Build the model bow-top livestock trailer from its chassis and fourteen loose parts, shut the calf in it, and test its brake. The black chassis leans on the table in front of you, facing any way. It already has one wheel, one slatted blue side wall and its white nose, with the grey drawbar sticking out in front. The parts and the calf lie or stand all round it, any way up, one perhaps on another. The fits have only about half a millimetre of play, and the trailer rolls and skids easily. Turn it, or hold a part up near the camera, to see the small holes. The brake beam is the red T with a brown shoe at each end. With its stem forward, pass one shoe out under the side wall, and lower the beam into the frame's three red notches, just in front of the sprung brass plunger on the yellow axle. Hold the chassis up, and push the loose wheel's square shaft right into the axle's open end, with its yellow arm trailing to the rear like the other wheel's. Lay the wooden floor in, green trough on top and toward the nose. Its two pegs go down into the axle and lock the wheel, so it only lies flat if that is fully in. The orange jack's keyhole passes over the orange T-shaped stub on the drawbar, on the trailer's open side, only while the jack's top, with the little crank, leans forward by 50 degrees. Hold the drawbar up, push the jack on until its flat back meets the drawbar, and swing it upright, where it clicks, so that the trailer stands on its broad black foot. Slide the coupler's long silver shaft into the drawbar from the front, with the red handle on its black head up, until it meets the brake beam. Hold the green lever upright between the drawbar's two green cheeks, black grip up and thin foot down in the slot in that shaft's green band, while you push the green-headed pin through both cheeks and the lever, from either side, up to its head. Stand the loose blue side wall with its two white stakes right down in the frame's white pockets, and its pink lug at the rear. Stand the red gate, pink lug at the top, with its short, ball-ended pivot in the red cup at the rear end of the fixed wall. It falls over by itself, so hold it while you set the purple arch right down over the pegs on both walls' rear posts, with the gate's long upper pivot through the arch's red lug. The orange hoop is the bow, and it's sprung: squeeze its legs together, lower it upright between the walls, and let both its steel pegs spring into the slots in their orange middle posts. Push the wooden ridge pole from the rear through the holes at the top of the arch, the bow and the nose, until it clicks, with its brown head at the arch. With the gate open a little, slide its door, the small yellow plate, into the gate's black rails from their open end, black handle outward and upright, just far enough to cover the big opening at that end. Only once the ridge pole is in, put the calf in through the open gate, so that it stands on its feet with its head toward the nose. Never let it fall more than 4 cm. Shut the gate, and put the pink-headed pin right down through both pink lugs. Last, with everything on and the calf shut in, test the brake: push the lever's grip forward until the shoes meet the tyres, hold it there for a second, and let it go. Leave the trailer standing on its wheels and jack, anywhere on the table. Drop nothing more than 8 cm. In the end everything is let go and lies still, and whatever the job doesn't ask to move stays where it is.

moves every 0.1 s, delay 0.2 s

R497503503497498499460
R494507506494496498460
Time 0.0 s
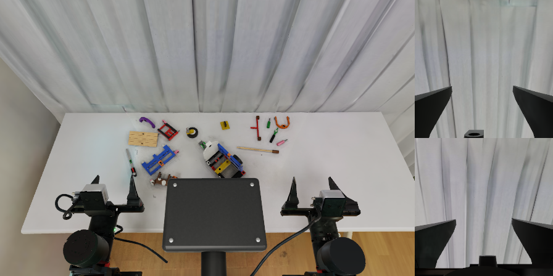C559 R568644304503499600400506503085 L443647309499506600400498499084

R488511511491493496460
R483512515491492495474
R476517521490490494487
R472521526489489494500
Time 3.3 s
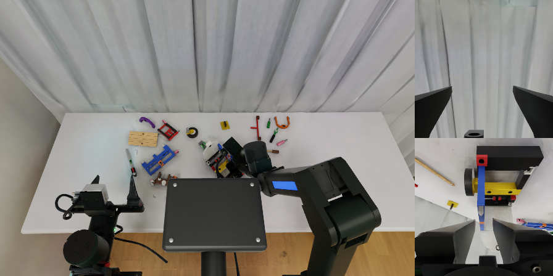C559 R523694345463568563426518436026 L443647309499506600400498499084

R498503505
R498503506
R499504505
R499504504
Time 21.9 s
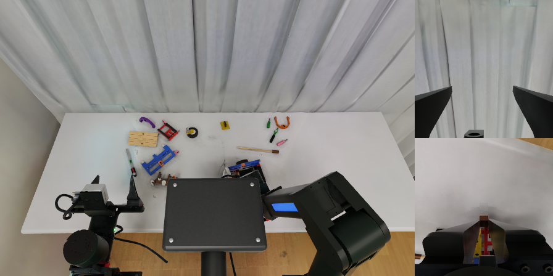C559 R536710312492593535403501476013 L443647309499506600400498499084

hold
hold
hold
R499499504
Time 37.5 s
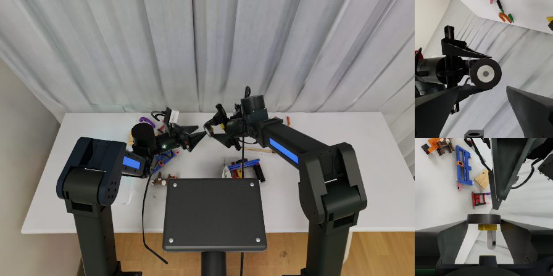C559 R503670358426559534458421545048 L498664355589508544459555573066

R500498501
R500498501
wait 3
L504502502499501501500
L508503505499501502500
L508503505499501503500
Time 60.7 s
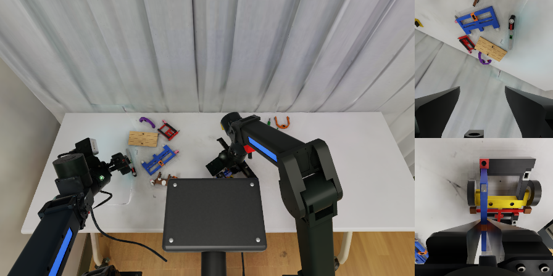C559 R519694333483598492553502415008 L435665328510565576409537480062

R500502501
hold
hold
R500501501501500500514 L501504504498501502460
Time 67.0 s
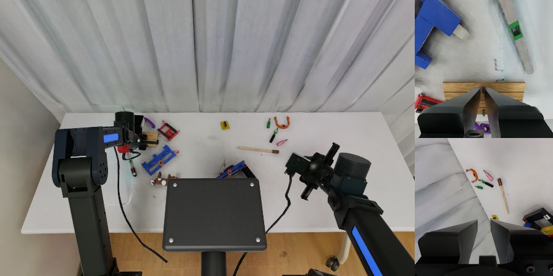C559 R574663328488562577458567439019 L436715370505591542401500511004

L500476501
L500483501
L500492501
L500497500
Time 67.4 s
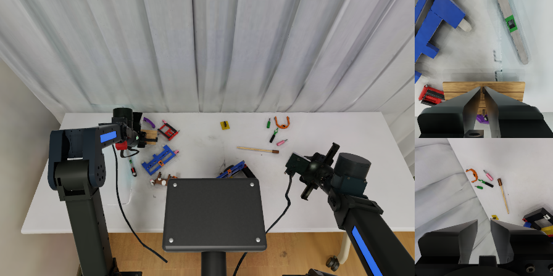C559 R574663328488562577458567439019 L436709370505591542401500511004

L500497501
L500496501
L500496501
L500497501
L500498501
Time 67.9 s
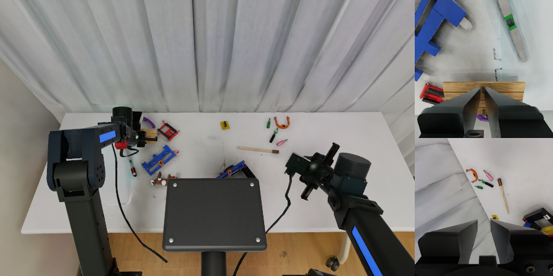C559 R574663328488562577458567439019 L436708370505591542401500511004

hold
hold
R497500501501498503512 L504497499500502497496
R494500503502496506512 L508495497499504493496
R485500506503492511507 L516491493498507487496
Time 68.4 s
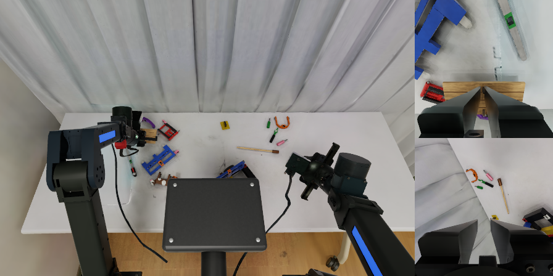C559 R574663328488562577457567439022 L436708370505591542401500511004

R480500508504490514500 L523488489497510484496
R467499514505486519500 L537480483496513479496
R456498518505483522500 L548474478495515476496
R443497524504480525500 L558468474494515474496
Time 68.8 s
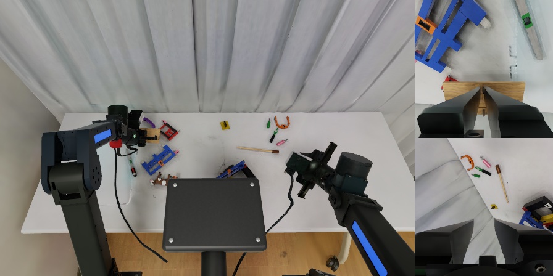C559 R569664331473557577454563437031 L443703367524589539403517519004

R437495528503478527500 L564466471494515473496
R435495528501476527500 L566464469493515474496
R435494527500475526500 L565464469492514474496
R442494522498475523500 L564463469491513474496
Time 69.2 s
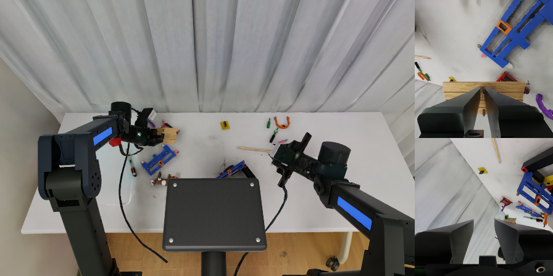C559 R549665340438542567453549426031 L464690359557577528419547534004

R450496518496476521500 L563462469490512474496
R465496511496479517500 L559463471489512474496
R475498505495482513500 L555465473489512474496
R484499502496488508500 L543471478490511476496
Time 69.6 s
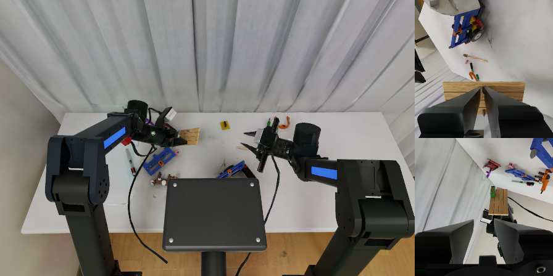C559 R528665349412522543466534412031 L488676349582557511444573540004

R486502501497492505500 L534479482490510479496
R488503501498496503500 L522486488492507484496
R489503501 L516490491493506487496
R494502501 L511493494495504490496
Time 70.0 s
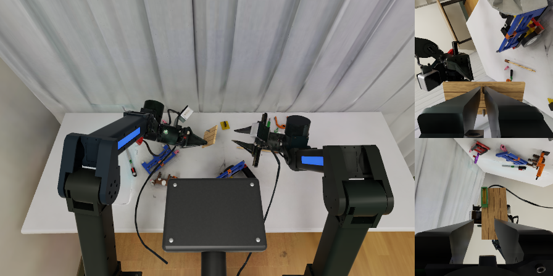C559 R522664351406515529476528407031 L503666342595532495472588537004

R497502501 L508496495495504492496
R500503500 L505497497497502495496
R500503500 L502499497498501497496
R500503500 L501500498
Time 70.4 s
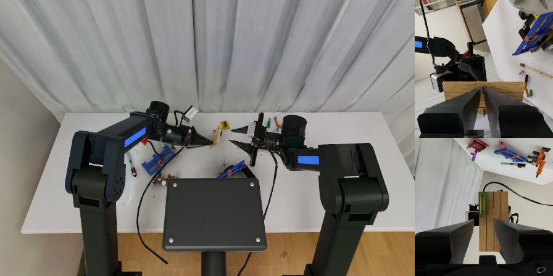C559 R520664351405514528477527407031 L507663341597521489483592534004

R500503500 L501498498
R500503500 L501498498
R500502500 L501498498
L501499498
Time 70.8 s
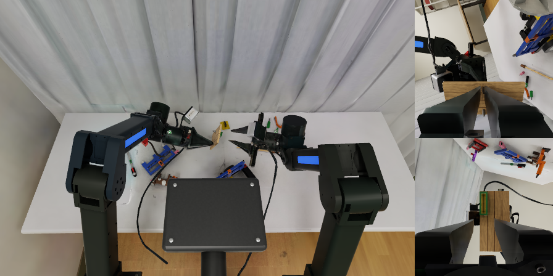C559 R520665351405514528476527407031 L507663341597521489484593534004

hold
hold
hold
hold
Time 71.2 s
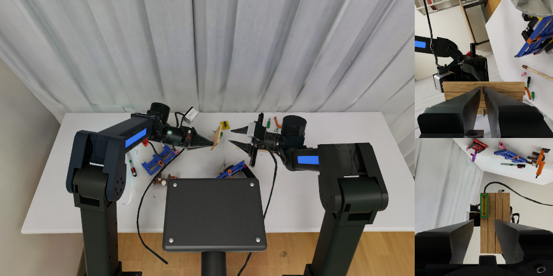C559 R520665351405514528476527407031 L507663340597519489485593533004

R493501503501498500500
R488502505501496499500
R488502504501496499500
R491501503
R492501502
R492501502
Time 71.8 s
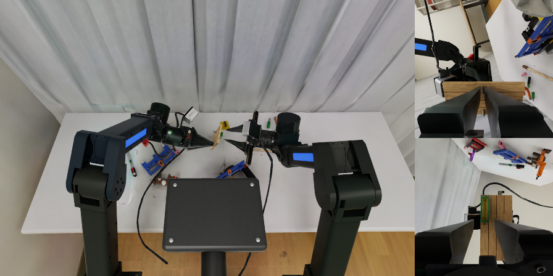C559 R516666352404515525480528406031 L507663340597519489485593533004

R493500502
R494500503
R493500503
R495500502
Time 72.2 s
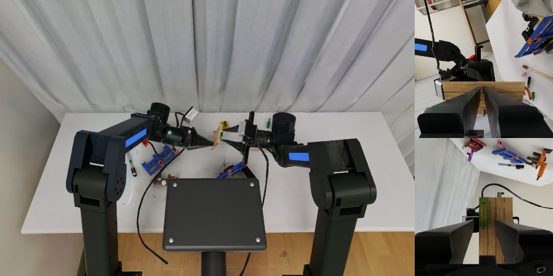C559 R513667353404515524481528406031 L507663340597519489485593533004

R497499502500500501469
R500498502500500501469
R500498501500500500482
R500498501500500500487
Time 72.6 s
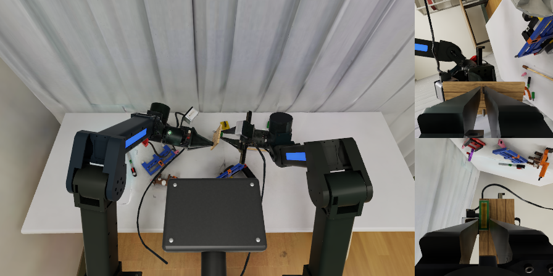C559 R512667353404515524481527406016 L507663340597519489485593533004

R500498501500500500487
R500498500500500500487
hold
hold
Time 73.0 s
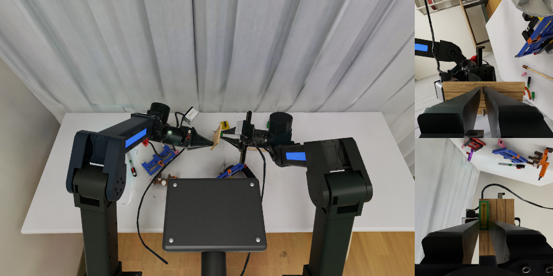C559 R512667353404515524481527406014 L507663340597519489485593533004

hold
hold
L500500500500501500514
L500500500500501500510
L500502500500500500506
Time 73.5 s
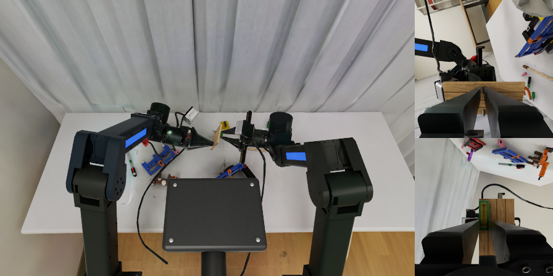C559 R512667353404515524481527406014 L507662340598519488486593533005

L500503501
L494500503
L487498503
L482499502
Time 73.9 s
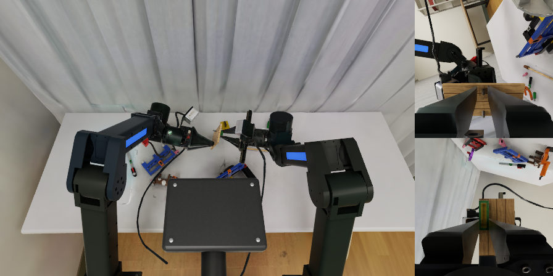C559 R512666354404515524481527406014 L507662340598518488486593534014

L481499502
R505497498 L482498501
R512494497499501500490 L482497501
R519491493492502501490 L481499499503500504500
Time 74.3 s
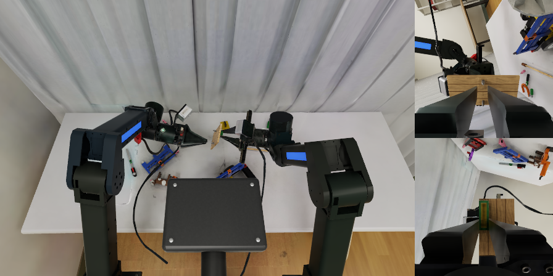C559 R512666353404515524481527406014 L501661342598519489486593534014

R524490490486504501490 L481500497507500507500
R524493485476507501490 L473502495517499515500
R523497482468509501490 L465502493524497520500
R521502482461513501490 L450504492529494526500
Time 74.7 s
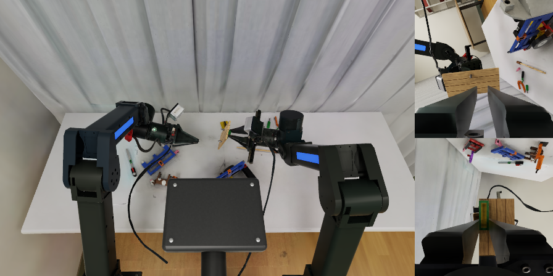C559 R519663351405518527476516404014 L495661341596525490481590539014

R519506481457515500490 L439506491531492529500
R516508482456517500490 L431507491531488531500
R514509482456518499490 L429506491530486531500
R512509483457520498490 L429505492529484531500
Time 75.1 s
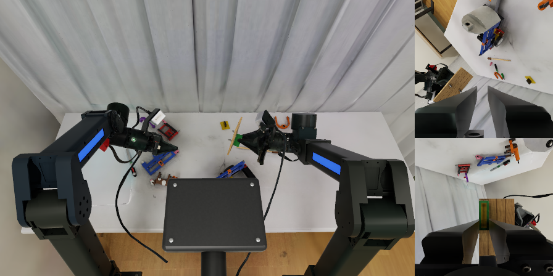C559 R527663345410532530460472413014 L476662335583555511451562562014

R511510482457521497490 L429503492528482530500
R510511483458522496490 L439501495525481528500
R508512482459523495490 L448499497523480525500
R507513482461524494490 L462497500519483520500
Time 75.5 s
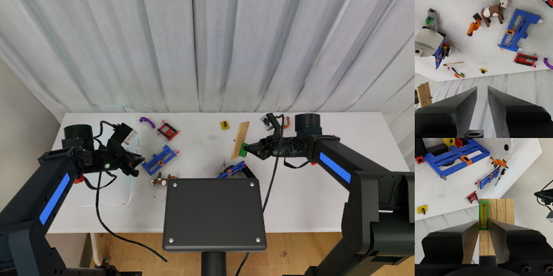C559 R532667338420553529440436452014 L451666328551572547422515561014

R506513482461525492490 L471496502515485515500
R504515482462526490490 L480495504511488511500
R503516480463527489490 L485495503509490508500
R502520479465529486490 L489494503507492506500
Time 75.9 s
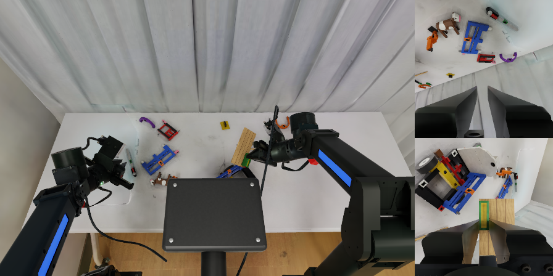C559 R534671331434573519426432506014 L439667327523569568413483546014

R501521480466530484490 L492495503506493504500
R497524480469530482490 L494495503504495503500
R496527479470530481490 L496495502503497501500
R490529480475526482490 L497495502503498500500
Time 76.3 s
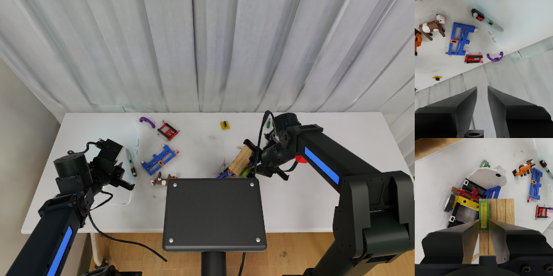C559 R534678324454589503427460556014 L436667327513566574411474538014

R487531481480523483490 L497496502502498500500
R485528487489515488490 L497495502
R486526494495509493490 L497496502
R493522500498504496490 L498498501
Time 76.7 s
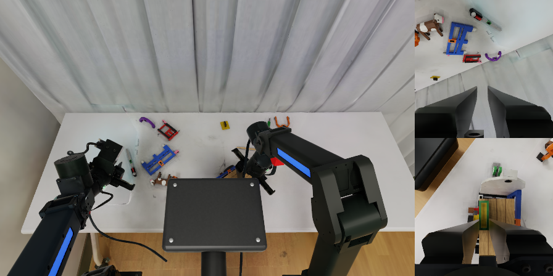C559 R528689316472595487442494582014 L436667327511565575411473537014

R498519502499502497490
R502514503
R502512502
R502507500
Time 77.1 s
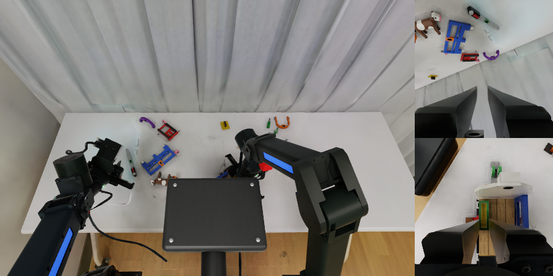C559 R524697316475596486447499585014 L435666327510565575411473536014

R503503499
R503501498
R504501498
R504501498
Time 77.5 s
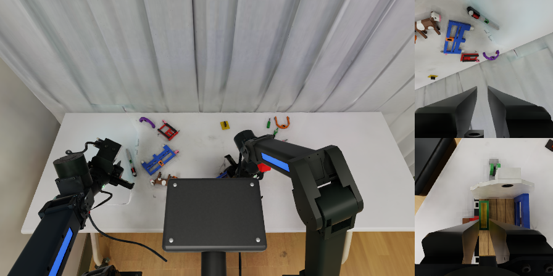C559 R523699316475596486447498585014 L435666327510565575411473536014

R504501498
R503500498
R502500498
hold
hold
